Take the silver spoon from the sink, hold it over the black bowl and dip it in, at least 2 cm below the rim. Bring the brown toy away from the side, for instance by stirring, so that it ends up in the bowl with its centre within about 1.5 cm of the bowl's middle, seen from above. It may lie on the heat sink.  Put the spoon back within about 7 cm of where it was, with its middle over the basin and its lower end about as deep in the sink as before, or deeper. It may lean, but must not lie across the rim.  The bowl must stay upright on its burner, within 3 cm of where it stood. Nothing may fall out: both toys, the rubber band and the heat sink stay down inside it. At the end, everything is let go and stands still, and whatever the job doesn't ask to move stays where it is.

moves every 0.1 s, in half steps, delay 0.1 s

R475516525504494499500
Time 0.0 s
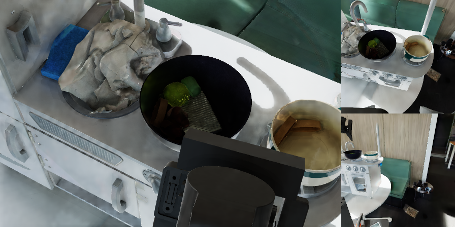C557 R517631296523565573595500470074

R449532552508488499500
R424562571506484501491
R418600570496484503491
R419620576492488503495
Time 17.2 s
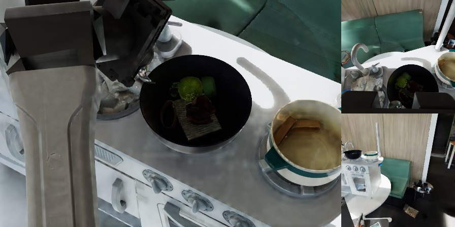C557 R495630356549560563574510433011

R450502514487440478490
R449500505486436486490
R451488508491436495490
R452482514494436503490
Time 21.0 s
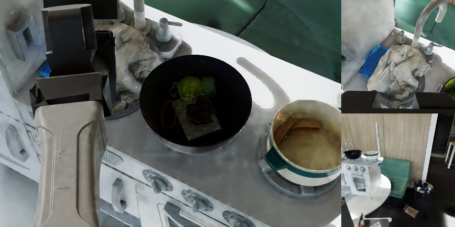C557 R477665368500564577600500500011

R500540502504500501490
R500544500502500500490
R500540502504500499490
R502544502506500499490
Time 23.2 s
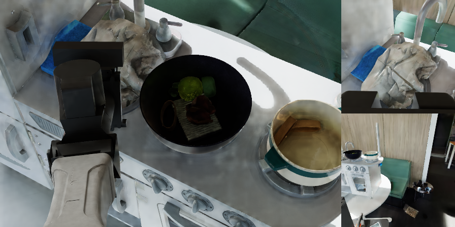C557 R477678372500545589600500500010

R500508498
R500508498
R500508498
R500508498
R500508498
R500508498
R498506498
R498508498498500500531
R500506500498500500531
R500506500498500500527
R498502502500498500505
R497500504
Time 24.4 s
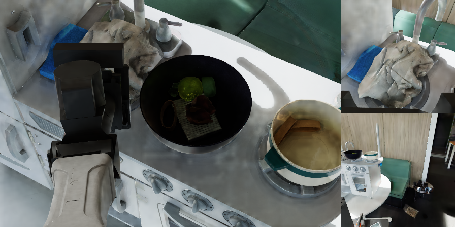C557 R478679371501547588600499499042

R496500503
R496500503
R496500503
R497456496502498502509
R498412488504500503509
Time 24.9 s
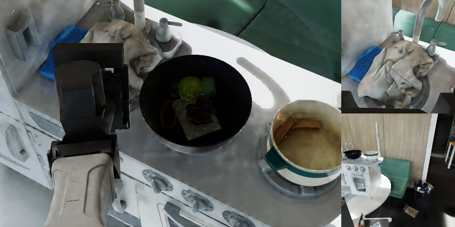C557 R478679371501546589600499499041

R502380454504500503500
R503336432512500504500
R504336410512500504500
R503366400510500503500
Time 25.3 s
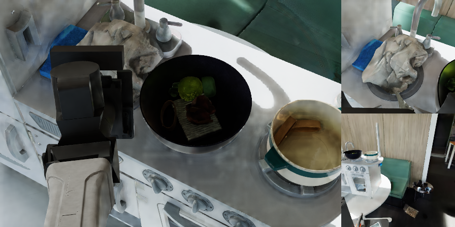C557 R479671361502552585600498499051

R500420427
R495462461
R492482487
R491482491
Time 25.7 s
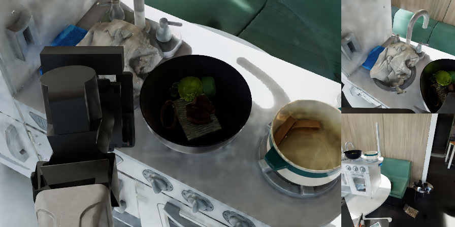C557 R480660352501550587600498499051

R491476493
R491476493
R491474495
R492474497
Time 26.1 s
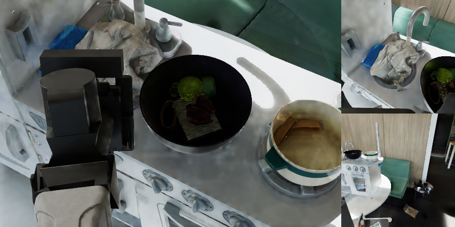C557 R480661351501551586600498500051

R496478499
R500488500
hold
hold
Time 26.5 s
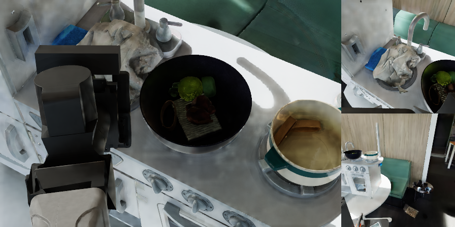C557 R479657351501549587600500500051

hold
hold
hold
hold
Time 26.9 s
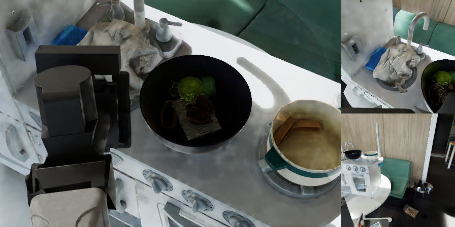C557 R479657351501549587600500500051

hold
hold
hold
hold
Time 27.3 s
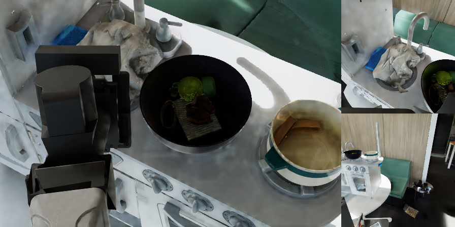C557 R479657351501549587600500500051

hold
hold
hold
hold
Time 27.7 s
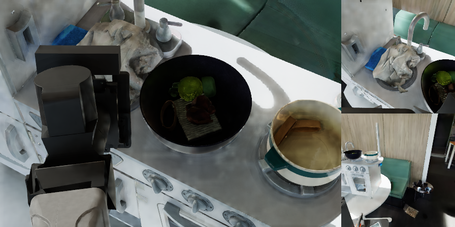C557 R479657350501549587600500500051

done
